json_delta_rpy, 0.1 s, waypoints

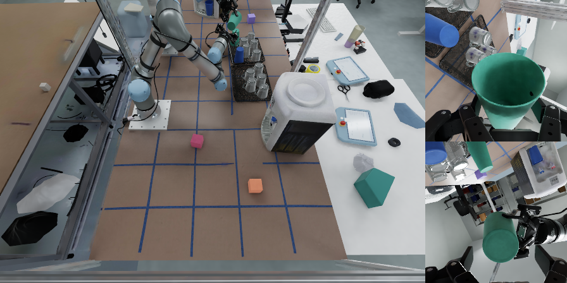R 533 101 310, 34 94 0, -87 31 39, 87. L 560 182 313, 48 -73 -48, 53 -19 83, 71. Camera 432 -1123 1004, -2 48 -88, 100 0 -2

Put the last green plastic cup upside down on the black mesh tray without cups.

{"right": {"position": {"x": 9.2, "y": 15.8, "z": 1.1}, "rotation": {"roll": -0.3, "pitch": 0.3, "yaw": 0.1}}, "left": {"position": {"x": -7.9, "y": -16.4, "z": -0.8}, "rotation": {"roll": -0.1, "pitch": 0.2, "yaw": 0.0}, "grip": 0.36}}
